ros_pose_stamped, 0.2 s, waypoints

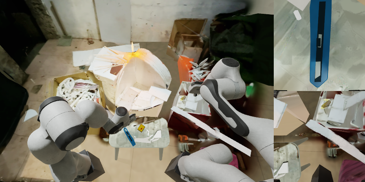R 340 -402 416, 1 2 -100, -7 -100 -2, 78. L 261 83 67, 0 0 -100, -57 82 0, 58. Camera -103 -10 1154, 53 0 -85, 1 -100 1
right_pose: {position: {x: 0.3396, y: -0.4017, z: 0.4160}, orientation: {x: -0.999, y: 0.037, z: -0.004, w: 0.009}}
right_gripper: {position: 0.0780}
left_pose: {position: {x: 0.2613, y: 0.0827, z: 0.0670}, orientation: {x: -0.300, y: 0.954, z: 0.002, w: 0.002}}
left_gripper: {position: 0.0581}

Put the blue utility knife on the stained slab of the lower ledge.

right_pose: {position: {x: 0.3391, y: -0.4032, z: 0.4155}, orientation: {x: -0.999, y: 0.042, z: 0.003, w: 0.001}}
left_pose: {position: {x: 0.2574, y: 0.0834, z: 0.0628}, orientation: {x: -0.294, y: 0.956, z: 0.000, w: 0.000}}
left_gripper: {position: 0.0584}
